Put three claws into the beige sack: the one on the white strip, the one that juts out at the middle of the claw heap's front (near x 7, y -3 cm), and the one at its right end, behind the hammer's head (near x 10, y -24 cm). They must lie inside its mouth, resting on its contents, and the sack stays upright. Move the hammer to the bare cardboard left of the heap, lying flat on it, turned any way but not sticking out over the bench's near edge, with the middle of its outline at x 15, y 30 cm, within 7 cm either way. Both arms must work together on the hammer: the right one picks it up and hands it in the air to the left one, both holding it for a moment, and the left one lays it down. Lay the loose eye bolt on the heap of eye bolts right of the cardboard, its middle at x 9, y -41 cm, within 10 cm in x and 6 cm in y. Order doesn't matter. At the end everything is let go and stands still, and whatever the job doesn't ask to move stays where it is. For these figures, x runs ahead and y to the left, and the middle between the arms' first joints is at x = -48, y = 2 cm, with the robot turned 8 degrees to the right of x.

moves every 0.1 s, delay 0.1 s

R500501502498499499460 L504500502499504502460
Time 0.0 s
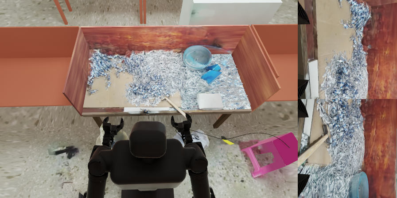C560 R556788388484524596598497518094e575769244 L441792382509528596600498491095e430769238

R501501503496498498460 L507501504497507505460
R501499505496497498460e528500513 L510499506496511508460e459500516
R501499506496497498475e533498515 L513498507496513509461e453500521
R502500506495496496491 L513498508496515511476
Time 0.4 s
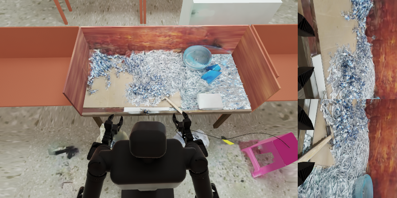C560 R556789389481530593598497521056e581769247 L444793383519534592598504479053e421770242

R502499507495495496500 L515498509495515510486
R502498508494495496500 L514497510495515510495
R503499508494496496500 L516496510496516510500
R502497509494495496500e518505528 L516498509496516511500
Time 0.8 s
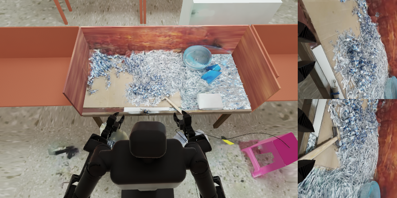C560 R557791391477541588596494527052e589771255 L450794386532545583589515457035e406770255

R502499509493495496500e519505531 L516498509495515510500
R503498510494495496500 L517498509495515510500
R503498510494495496500 L516497510496516510500
R503500510493495496500 L516499509495516510500
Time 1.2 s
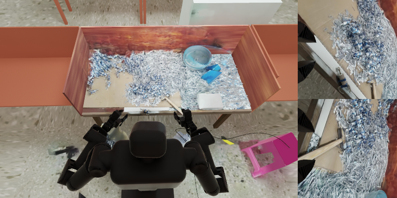C560 R557792393473551581593493536052e595773267 L457794389542557571574523437035e394768273

R503499510493495496500 L515500510495515511500
R503499510493496496500 L516499510495515511500
R503499510493496496500 L515499510495516510500
R501500509493495497500e516492535 L515499510496516510500
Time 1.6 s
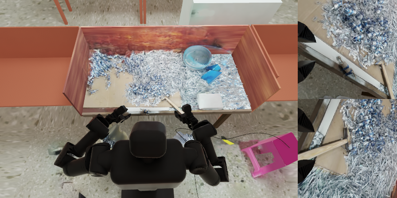C560 R558793396471562573590492543052e600774282 L464795391548569555554527420035e387763294

R501500509493494497500e517489534 L514499510496515511500
R504501509493495495500 L515500509495515511500
R501501509493495496500 L514499511495515511500
R500501508493495497500 L513500511495515511500
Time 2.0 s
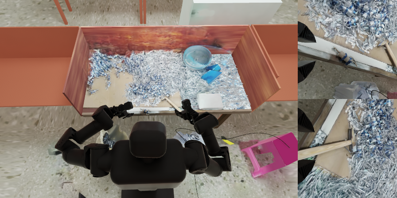C560 R559794399469571563586493550052e605770296 L470796394547580538530526408035e387754313

R501502508493495496500 L514499511495515510500
R501502508492495496500e520473532 L515499510495515510500
R503502509492495496500 L514500510496515511500
R505501510493496496500 L514500510496516511500
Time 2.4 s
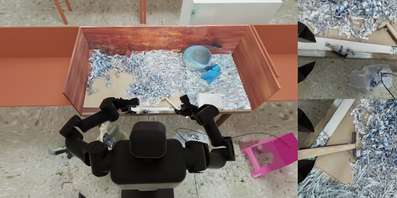C560 R558795402469579552582495557052e611763308 L476796397541589521505520402035e391746330

R501502507493495496500 L514500510495516510500
R503502508493496496500 L513500511495515510500
R502502506493496497500 L512501510496513510500
R502501505496497498500 L507500508497508507500
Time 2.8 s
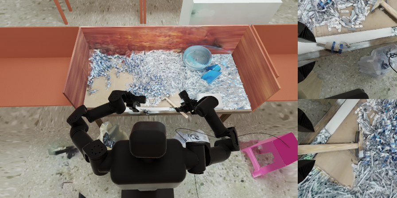C560 R559796404469586541578497563052e615753319 L482797399531595505480512403035e400739342

R502501504497498498500 L506500506498507505500
R501501503497498498500e506482509 L506501505498507505500
R501500503498499498500e507480509 L507501504497507505500
R503500503498499498500 L505500505498506505500
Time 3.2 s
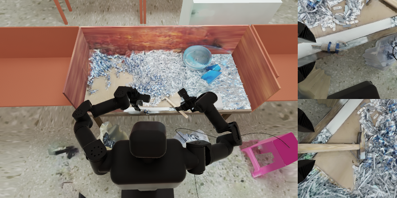C560 R559796405470588536575499566052e616747324 L486797401524597498469506405035e406736349

R501501502497498499500 L504500505499506504500
R501501503497498499500 L505500504498506504500
R501501503498499498500 L504500504498505504500
R501500502e503487505 L503500503499503503500
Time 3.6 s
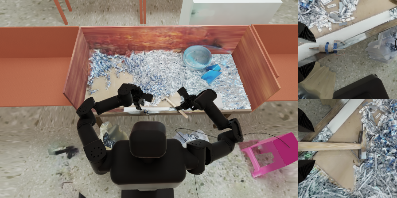C560 R560797406471590532574500567052e617742326 L488797402518598493460501408035e411734352

Re505488502
R503500501
hold
hold
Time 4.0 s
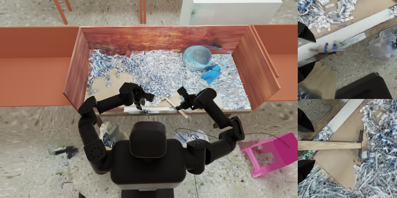C560 R560797407472591532574499567052e618740328 L488797403516598492459500409035e413733353

hold
R497506503 L501506501500499500500
R494511505 L502512502500498499500
R492517505499500501500 L504519501500498499500
R491519506e498497506 L504522500500497500500
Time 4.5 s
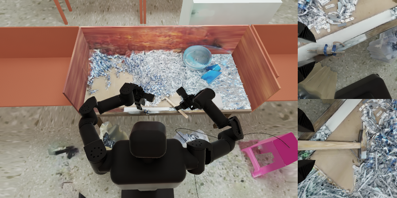C560 R559799408472590532574499567052e617741328 L489800403516598493460500408035e414734353

R492520505e498495506 L504522499
R496518505 L503521499
R497515505 L502517499
R496512504 L502514498
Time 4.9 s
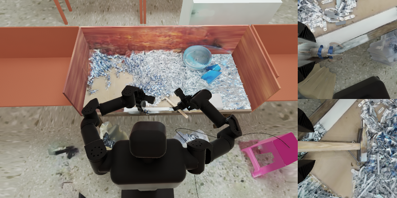C560 R556807411471590531574500567052e616741330 L490808404516598494462500407035e416738353

R498507501499500500460 L501508499500500500466
R499502499499500500460 L501504499500500500466
R500500500500500500460e502495501 L501501500500500500476
R500500500500500500476e502495501 L501501500500500500483
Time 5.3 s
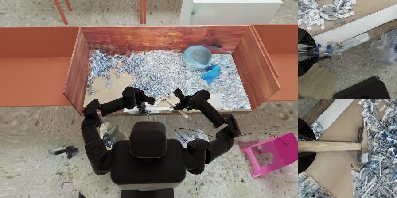C560 R555809411471591531574500567023e615741331 L490810403516598493462500408018e417739352

R501500501500500500479 L500501500500500500483
R501500501500500500479 L500501500500500500483
R501500500500500500479
R501490500 L500493500
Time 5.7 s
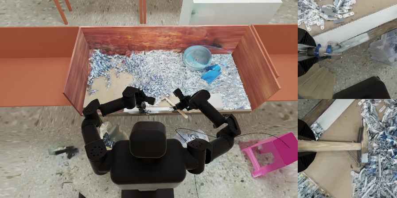C560 R555809411471591531574501567022e615740331 L491810403516598493462500408018e417739353

R501480501 L500485499
R500469504 L500478500
R500465505 L500475502
R499467504e504481505 L501476502
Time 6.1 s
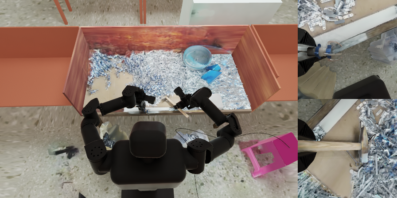C560 R555802410472591529574501567022e615738332 L490805403515599493462500408018e416737353

R499471504e504479505 L501477501
R502483504 L501486500
R502494502 L501494501
hold
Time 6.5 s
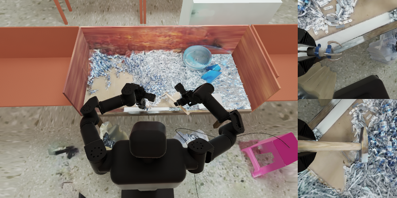C560 R555793411471591531574501568022e616732334 L490798403516599494462500408018e416734354

hold
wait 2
R495498500502501501490 L495500493500497499490
R491497500503503501490 L490501486500495499490
R489497499503503502490 L486504478500494500490
